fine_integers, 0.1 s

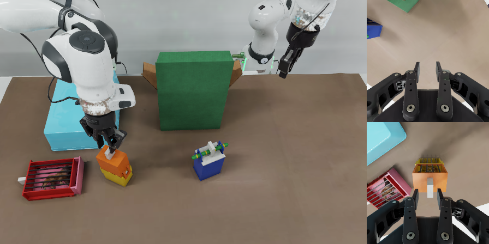R 634 -226 199, 12 -7 -99, 46 89 -1, 39. L 453 315 318, 0 0 -100, -76 65 0, 34. Camera 1052 -30 889, -59 4 -81, 4 100 2
63389,-22594,19859,7095,29178,-625,3855,45285,31523,31831,13142,-28532,-45,3379

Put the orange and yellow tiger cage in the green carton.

63510,-22222,18156,7083,29255,-503,3773,45276,31514,31821,13136,-28534,-51,3406
